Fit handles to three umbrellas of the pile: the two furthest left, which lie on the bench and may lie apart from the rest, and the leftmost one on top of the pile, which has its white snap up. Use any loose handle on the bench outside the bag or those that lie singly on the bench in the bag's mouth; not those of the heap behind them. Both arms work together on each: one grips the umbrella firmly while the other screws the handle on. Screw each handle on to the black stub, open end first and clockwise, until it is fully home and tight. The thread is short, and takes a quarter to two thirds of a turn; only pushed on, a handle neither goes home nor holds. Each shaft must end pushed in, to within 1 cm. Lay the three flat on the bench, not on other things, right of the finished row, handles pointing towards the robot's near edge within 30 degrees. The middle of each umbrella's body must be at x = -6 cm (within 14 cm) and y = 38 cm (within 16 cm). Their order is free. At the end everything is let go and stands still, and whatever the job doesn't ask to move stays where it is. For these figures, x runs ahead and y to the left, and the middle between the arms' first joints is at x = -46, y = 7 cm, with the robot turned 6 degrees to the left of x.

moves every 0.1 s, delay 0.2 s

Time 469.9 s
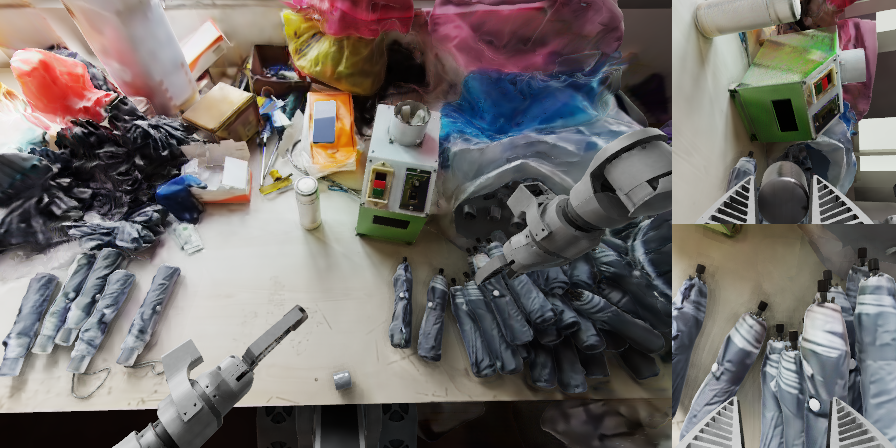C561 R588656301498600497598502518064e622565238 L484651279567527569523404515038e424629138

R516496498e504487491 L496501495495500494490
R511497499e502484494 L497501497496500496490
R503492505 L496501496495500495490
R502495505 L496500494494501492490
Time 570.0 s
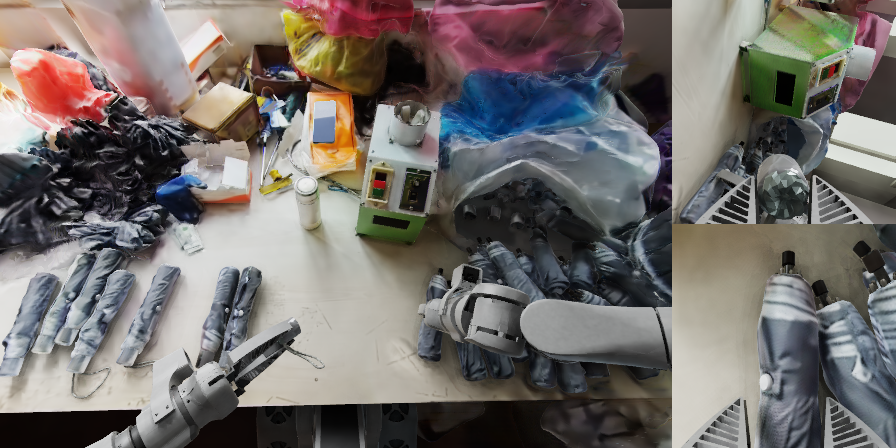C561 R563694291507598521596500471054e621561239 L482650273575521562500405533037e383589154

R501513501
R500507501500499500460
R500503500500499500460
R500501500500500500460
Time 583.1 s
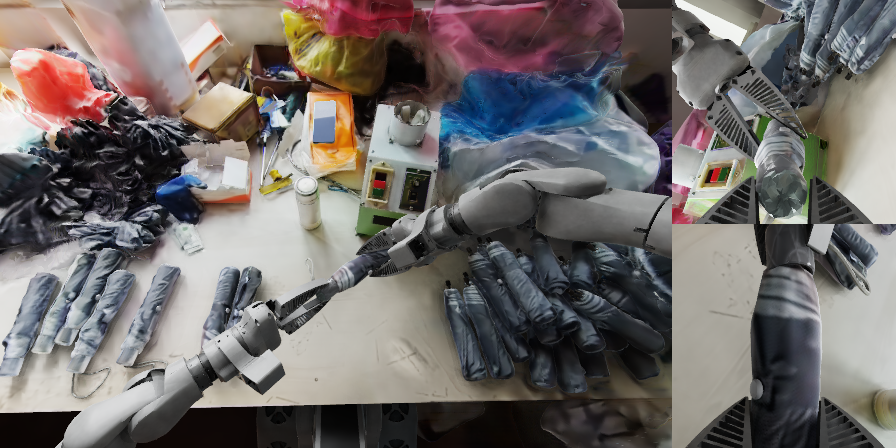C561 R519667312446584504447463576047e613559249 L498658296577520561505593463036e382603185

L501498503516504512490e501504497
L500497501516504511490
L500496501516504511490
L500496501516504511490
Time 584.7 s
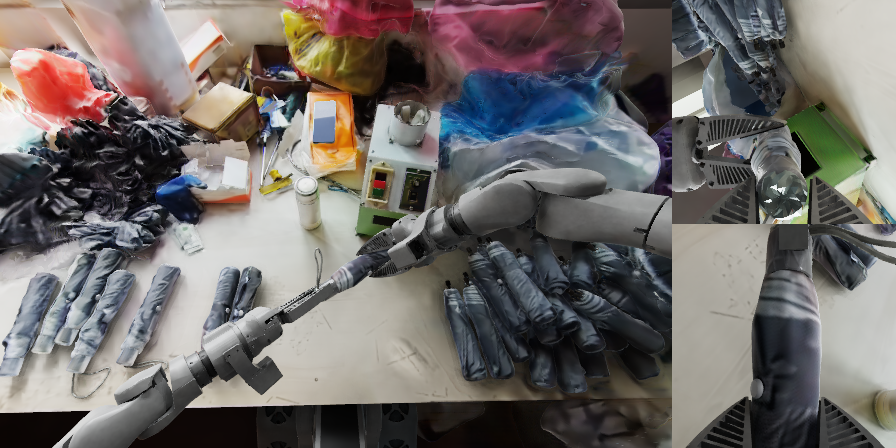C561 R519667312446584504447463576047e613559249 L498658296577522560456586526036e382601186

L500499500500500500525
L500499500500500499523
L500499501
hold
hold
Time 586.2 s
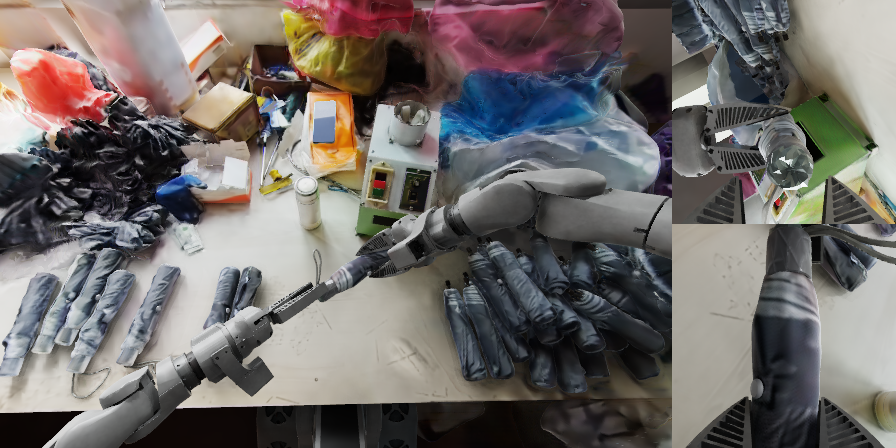C561 R519667312446584504447463576047e613559249 L491653295576520562456586526059e380596181

R493501497501497499490 L479504466489499493500
R486503494501494498490 L477499468488497492500
R483503493501492498490 L479499468488497492500
R477505489501490497490 L482497467488498492500
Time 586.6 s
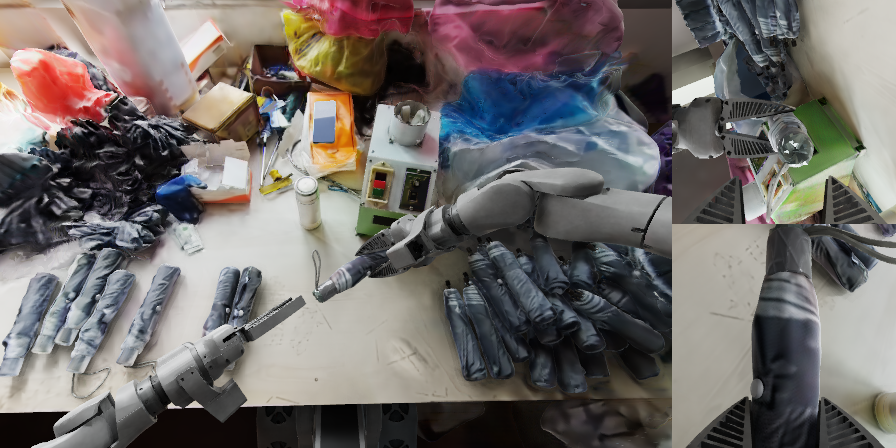C561 R517667311447585503444463574047e611559250 L481651285576520562463592515059e380590168

R471507485502487496490 L481494467488498491500
R471507485502487496490 L483494468489498492500
R471508485501487495490 L483494467489497492500
R469508484501486495490 L482492467489497491500
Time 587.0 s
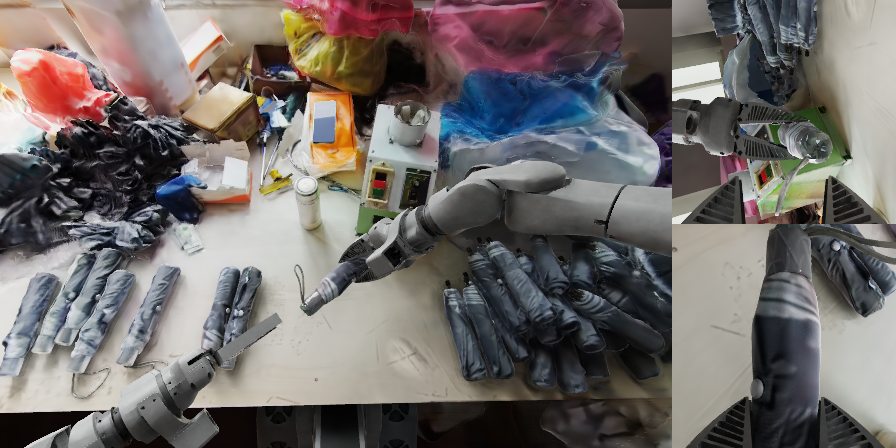C561 R507669308451587498433463564047e604558256 L473648275576521562473596500059e382584155

R470507484502487496490e477509515 L483492468489498492500
R471508483502487496490e477510514 L483493469489497492500
R472510483501487495490 L482492467489497492500
R472509485501487495490 L482492469490497492500
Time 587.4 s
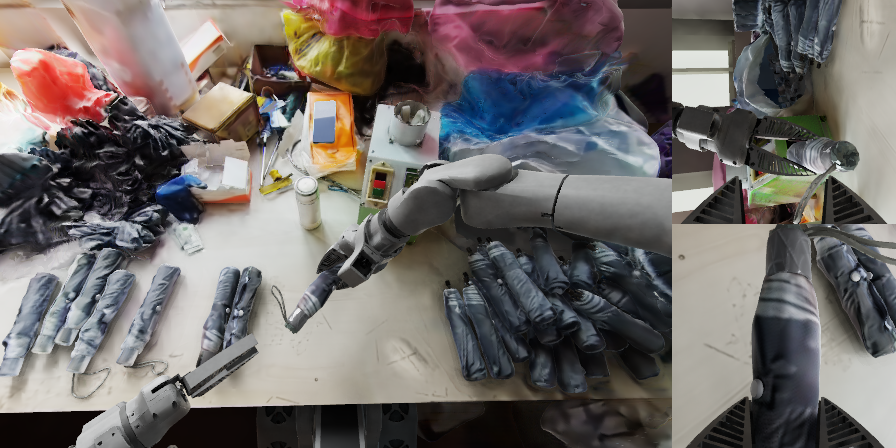C561 R495671302456590493421466551047e594560262 L466643264575520563485598486059e385577145

R470508484501487496490 L482492469489497492500
R470509483501486496490 L481491469489497491500e513487478
R471508484501487496490 L482492470489498492500e514493478
R470511485502487496490 L484492476490497492500
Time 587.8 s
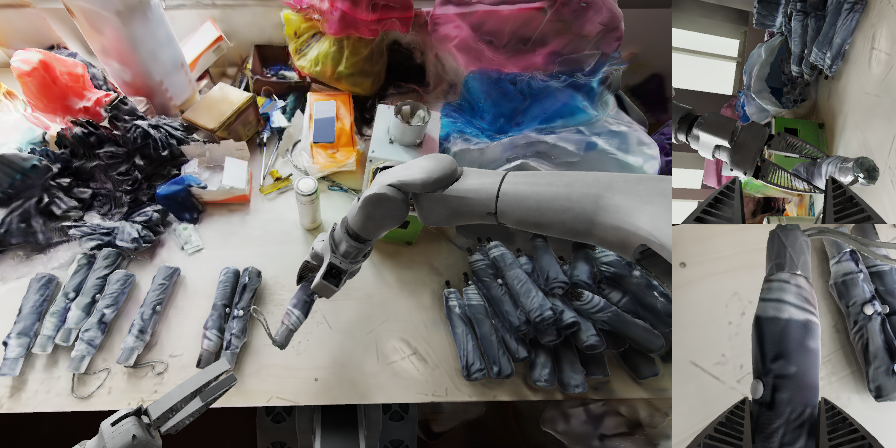C561 R484674297463592488412470536047e581562267 L458639253575520564498596472059e389570137

R469514484502487495490 L487492480490497492500
R472513484501488496490e466521505 L491496482490498493500
R474519487501490497490e469527502 L496499488489498492500e500494500
R478525489500492497490 L501501494488498491500e499499502
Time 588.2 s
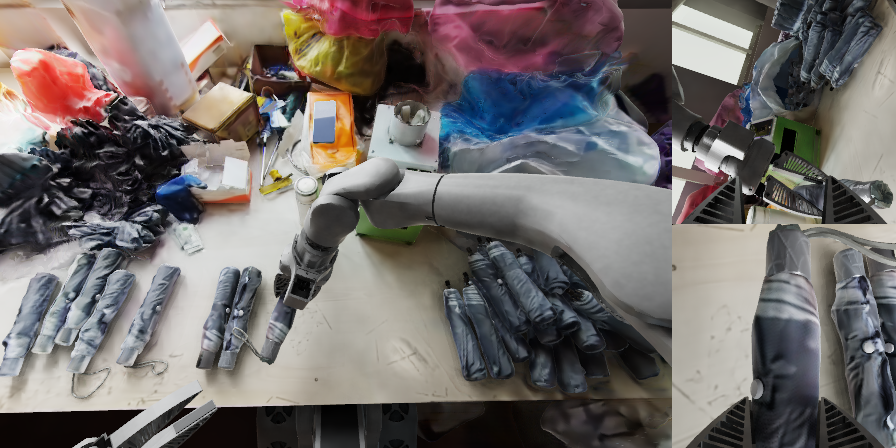C561 R473678293471595486406474521047e568568269 L452636246574520565510591460059e392566133

R483522489500493498490 L502500497491499493500
R487519492500496499490 L502500497492499494500
R491518495 L502501496492499494500e499501501
R493517496 L501503497493499494500e501506498
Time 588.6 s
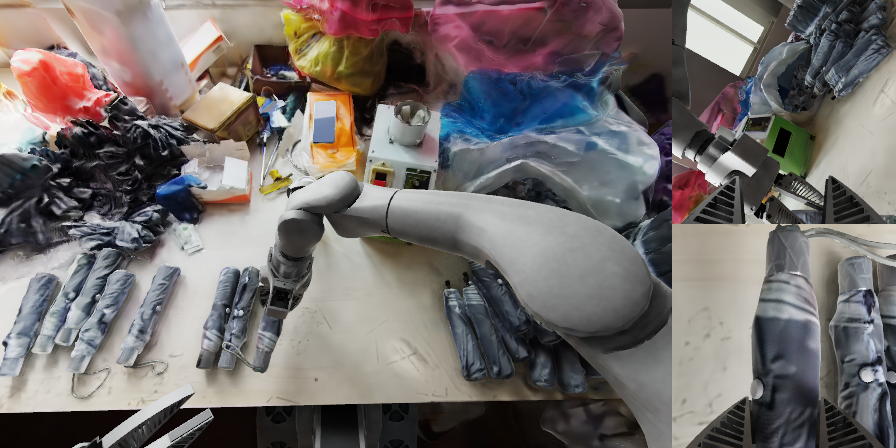C561 R467686291474595485404476513047e559576269 L452635245574520564522583449059e391564134

R495514496500498500490 L501499499495499495500
R497512497 L502498499496500497500
R498510497 L502500498495500497500e503505496
R499509498 L501501498495499496500e505509493
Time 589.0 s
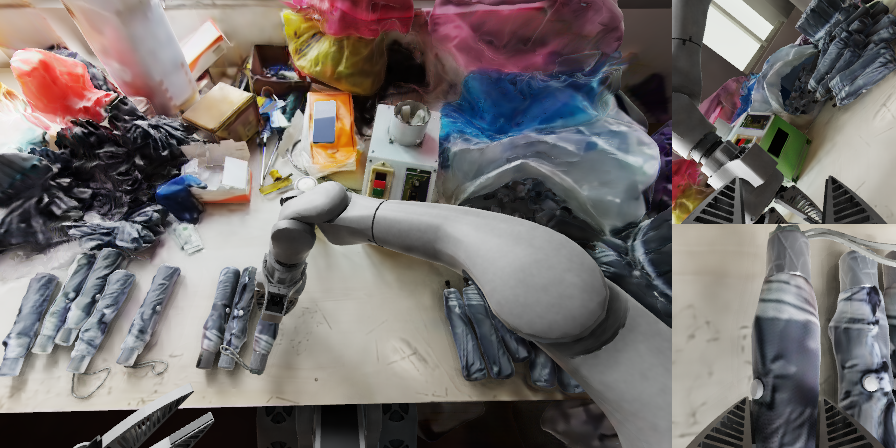C561 R464691290474595485404476513047e555580268 L452636244574520564528577443059e391565134

R500508498 L501499500497499496500
R500507498 L501498500497499497500
R500507497 L501500499496499497500e503504495
R499507498 L501501499495499497500e505507493
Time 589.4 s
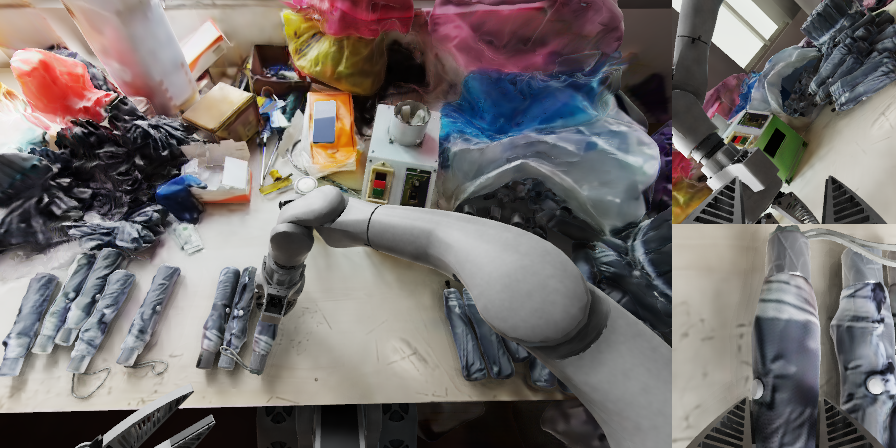C561 R463693290474595485404476513047e554582268 L452636244574520564533572439059e392566133

R500506498e496510498 L500499501497499497500
R501504498
R501502497 Le502504497
R502501499 Le502504497
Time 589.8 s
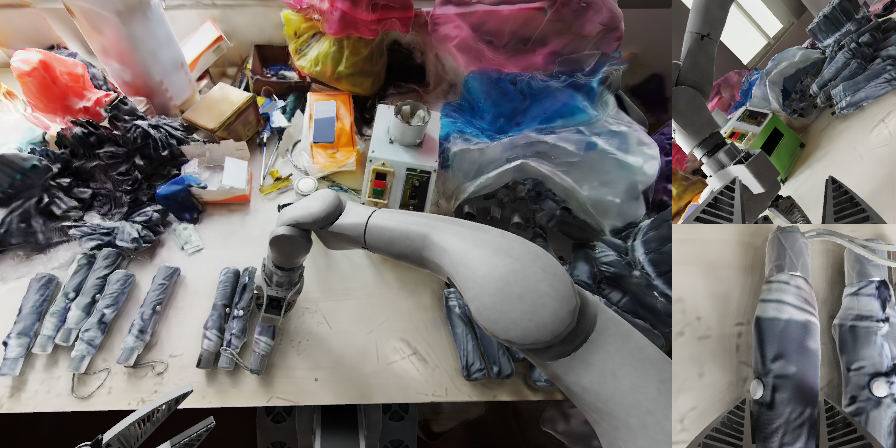C561 R463695290474595484404476512047e553584267 L452636244574520564537568436059e392567132

hold
hold
hold
hold
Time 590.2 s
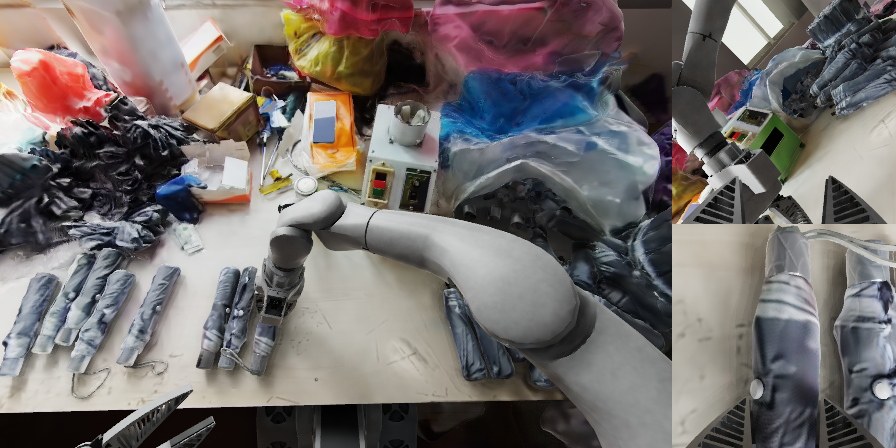C561 R463695290474595484404476512047e553585267 L452636244574520564537568436059e393568132

hold
hold
hold
hold
R500500500500500500514
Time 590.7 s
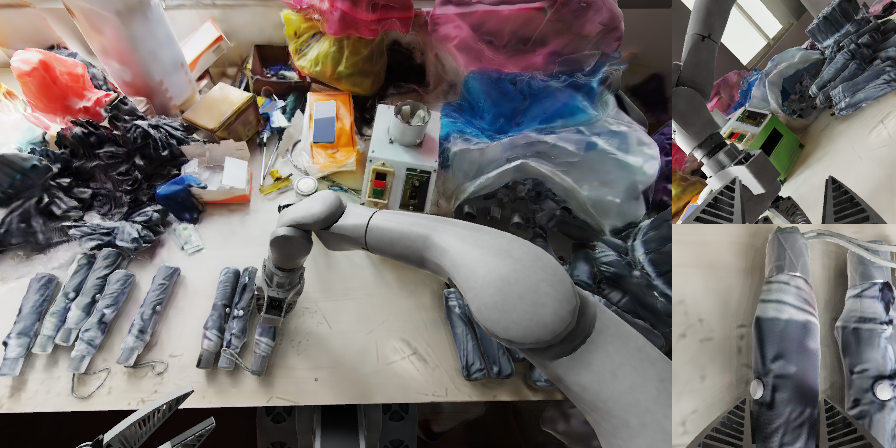C561 R463695290474595484404476512047e553585267 L452636244574521564536568436059e393568132

R500500500500500500513
R500500500500500500512
hold
hold
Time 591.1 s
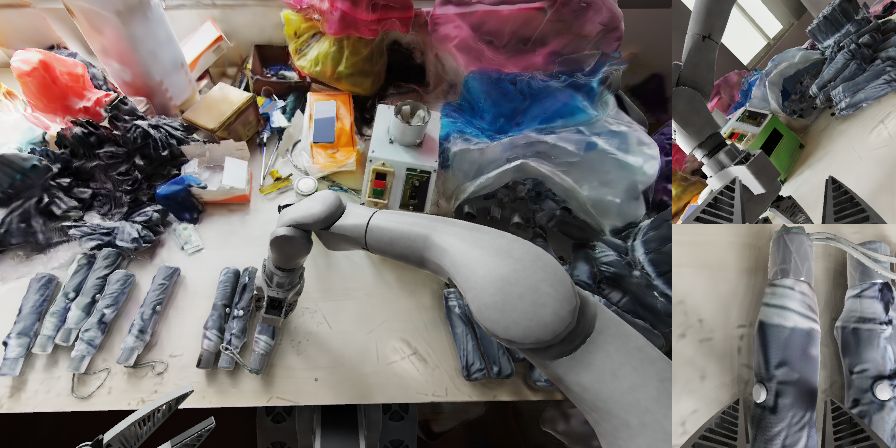C561 R463695290474595484404476512058e553585267 L452636244574520564536568436059e393568132

hold
hold
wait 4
R503490501
R505480503
